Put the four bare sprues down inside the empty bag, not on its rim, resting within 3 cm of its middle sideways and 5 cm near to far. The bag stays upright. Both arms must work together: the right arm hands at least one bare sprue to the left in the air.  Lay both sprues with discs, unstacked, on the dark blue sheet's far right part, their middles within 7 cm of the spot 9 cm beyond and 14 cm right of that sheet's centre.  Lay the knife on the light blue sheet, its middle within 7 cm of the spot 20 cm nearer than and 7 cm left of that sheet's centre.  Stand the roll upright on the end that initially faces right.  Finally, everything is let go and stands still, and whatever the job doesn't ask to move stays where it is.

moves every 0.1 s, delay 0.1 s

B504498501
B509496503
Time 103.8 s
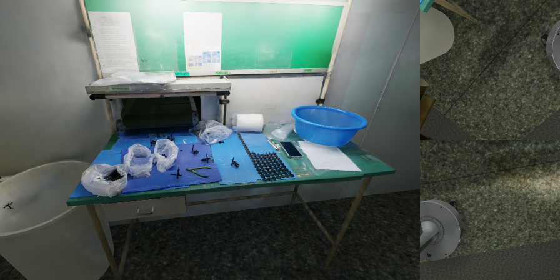C528 R632544317501598519600499500084e696514271 L388561335503598520574511434084e347561340 E500528

L501499499 B513494504
L501499499 B517492505
L502499499 B518492506
L502499500 B518492506
L501499500 B518492506
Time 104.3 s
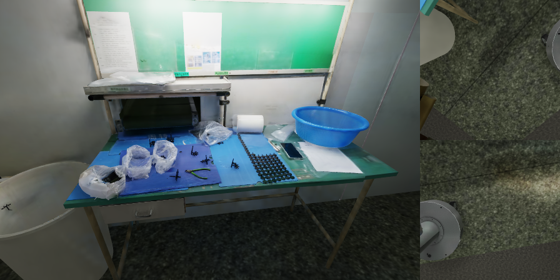C529 R631546315501598519600499499084e695516267 L388563335503598520574511433084e347563339 E500528

L502499499 B518492506
L502498499 B518492506
L501498499 B518492506
B518492506
L502499500 B518491507
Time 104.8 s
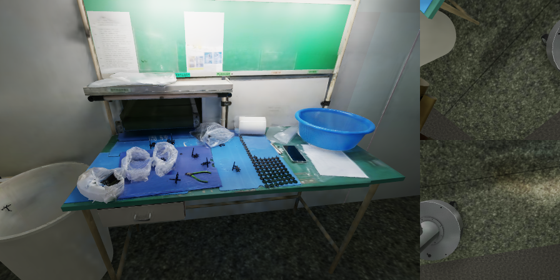C529 R631545318501598519600499501084e696515272 L388562333502598520575512435084e347562336 E500528

L502499500 B517491507
L502499499 B517491507
L501499499 B517492506
B518492506
L502499499 B518492506
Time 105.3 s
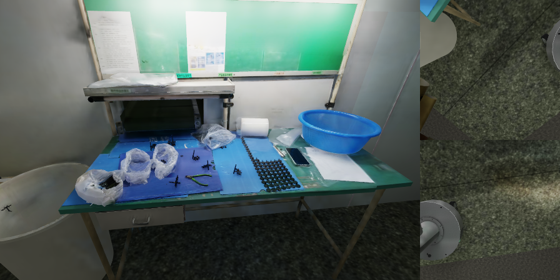C528 R629544317501598519600499501084e694514271 L386561333502598520575512435084e345561337 E500528

L502499499 B518492506
L501499500 B518492506
L501499500 B518492506
L502499499 B518492506
L502498499 B518491506
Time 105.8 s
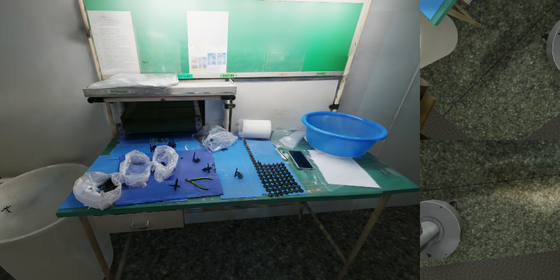C529 R632546317500598519600499502084e697515272 L388563331502598520575512435084e347562334 E500528

L502498500 B518491507
L502499500 B518491507
B518492507
B518492506
L501499499 B518492506
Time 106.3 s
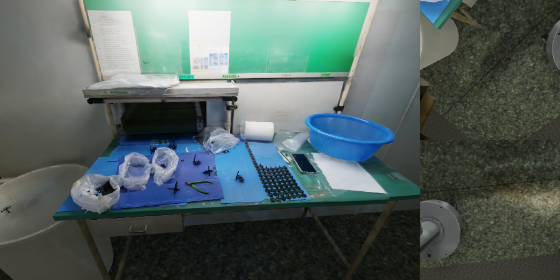C528 R635544313501598519600499500084e699513266 L391561331502598520574512434084e350560335 E500528

L501499499 B517492506
B517492506
B517492507
B518492507
B518491506
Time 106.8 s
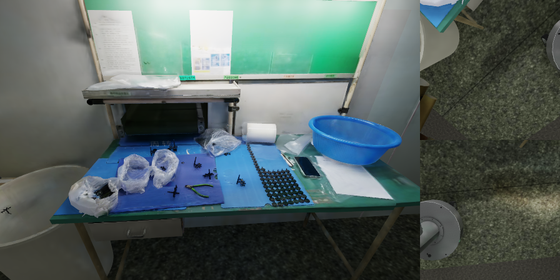C529 R632541315501598519600499500084e697510268 L389558332502598520574512434084e348557336 E500528

B518491506
B518491506
B518492506
B518492506
B518492507
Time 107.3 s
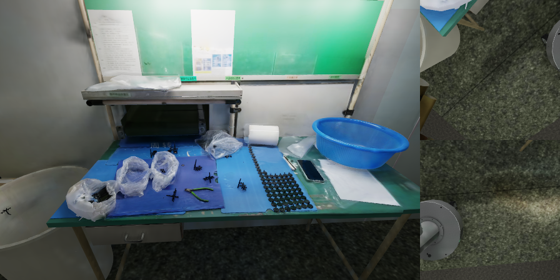C529 R631545317501598519600499501084e695515270 L388562334502598520575512434084e346562337 E500528

B518492507
B518492506
B518492506
B517491506
B517491506
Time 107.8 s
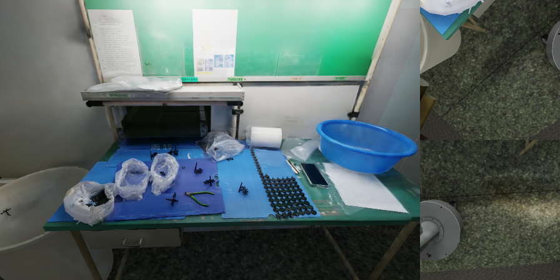C529 R632545315501598519600499500084e696515268 L389562333502598520574512434084e347562336 E500528

B517491507
B518492507
B518492506
B518492507
B518492506
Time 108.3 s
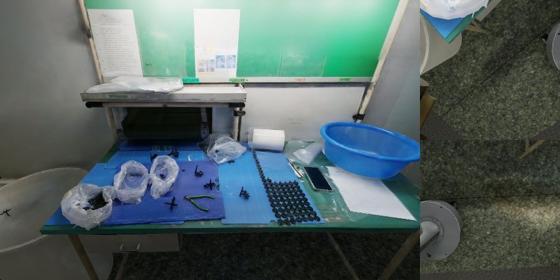C529 R630547315501598519600499500084e695516268 L387564333502598520574512434084e346563337 E500528

B518491506
B518491506
B518491506
B518492506
B517492506
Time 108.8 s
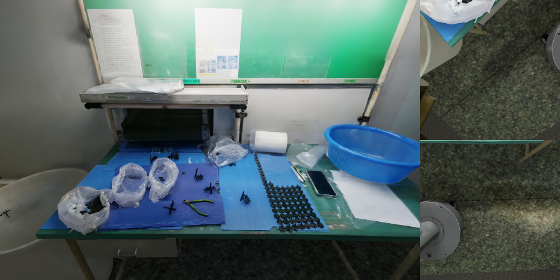C529 R630547314501598519600499501084e694516268 L387563331502598520575512434084e345563335 E500528

B517492507
B517492507
B518492507
B518492506
B518491506
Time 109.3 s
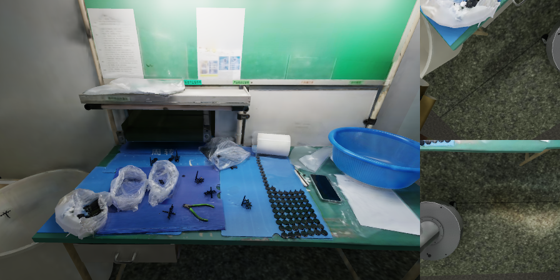C528 R631550314501598519600499500084e696520267 L388567332502598520574512434084e347567336 E500528

B518491506
B518491506
B518492506
B518492506
B517492506
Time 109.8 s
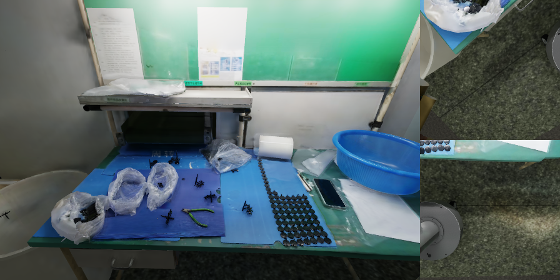C529 R630546316501598519600499500084e695515269 L387562333502598520574512434084e346562337 E500528

B517492507
B517491507
B518491506
B518491506
B518491506
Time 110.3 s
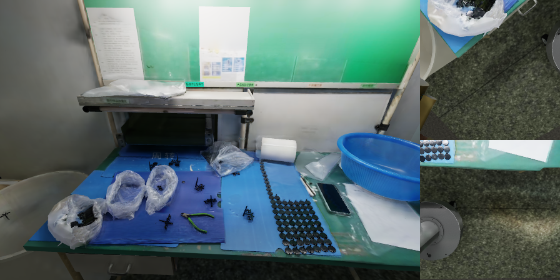C528 R633544317501598519600499501084e697514270 L390561334502598520575512434084e348560337 E500528

B518492506
B518492507
B518492507
B517492506
B517491506
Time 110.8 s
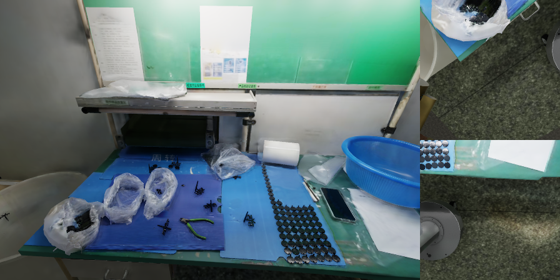C529 R631542313501598519600499501084e695511267 L387558328502598520575512435084e346558332 E500528

B517491506
B518491506
B518492507
B518492507
B518492507
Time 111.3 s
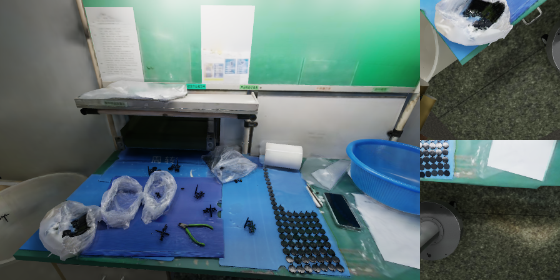C529 R631545314501598519600499500084e695514268 L388562332502598520574512434084e346561336 E500528

B518492506
B518491506
B517491506
B517491506
B517492506
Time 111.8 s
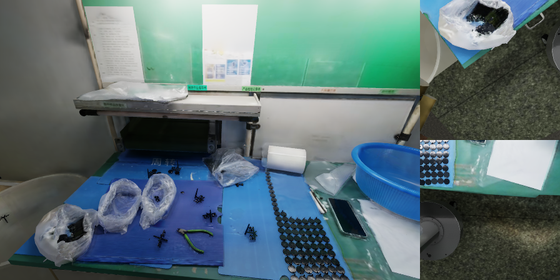C528 R631544319500598519600499502084e696513273 L388560333502598520575512435084e346560336 E500528

B518492506
B518492506
B518492507
B518491507
B517491506
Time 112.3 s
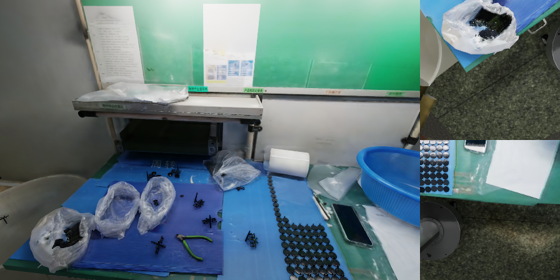C528 R631548315501598519600499500084e695518268 L388565334503598520574512434084e346565338 E500528

B517491506
B517491506
B518492506
B518492507
B518492507
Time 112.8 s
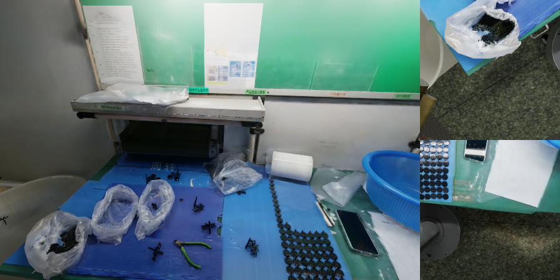C528 R632545318500598519600499502084e697515272 L389562332502598520575512435084e348562335 E500528

B518492506
B517491506
B517491506
B517491506
B518492506
